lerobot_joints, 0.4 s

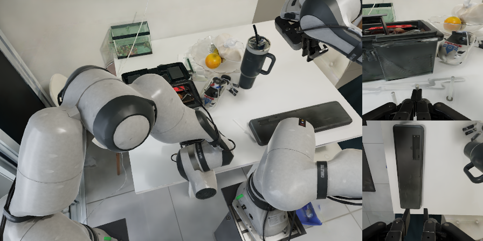R joints 50 -70 -46 -137 -63 73 -75, 316 -555 383, 0 -34 -94, 100 0 1, 25. L joints -49 37 -23 -131 119 109 -158, 342 -169 34, 90 -19 -39, -22 -98 -3, 4. Camera -170 38 934, 53 -16 -83, -29 -96 0
{"right_j1.pos": 50.1, "right_j2.pos": -70.0, "right_j3.pos": -46.2, "right_j4.pos": -137.4, "right_j5.pos": -63.4, "right_j6.pos": 73.1, "right_j7.pos": -74.9, "right_grip.pos": 28, "left_j1.pos": -48.7, "left_j2.pos": 37.2, "left_j3.pos": -22.8, "left_j4.pos": -131.3, "left_j5.pos": 119.0, "left_j6.pos": 108.9, "left_j7.pos": -158.3, "left_grip.pos": 5}

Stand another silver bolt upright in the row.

{"right_j1.pos": 50.1, "right_j2.pos": -70.0, "right_j3.pos": -46.2, "right_j4.pos": -137.4, "right_j5.pos": -63.4, "right_j6.pos": 73.1, "right_j7.pos": -74.9, "right_grip.pos": 28, "left_j1.pos": -47.9, "left_j2.pos": 38.9, "left_j3.pos": -23.7, "left_j4.pos": -130.5, "left_j5.pos": 122.1, "left_j6.pos": 107.6, "left_j7.pos": -160.6, "left_grip.pos": 0}
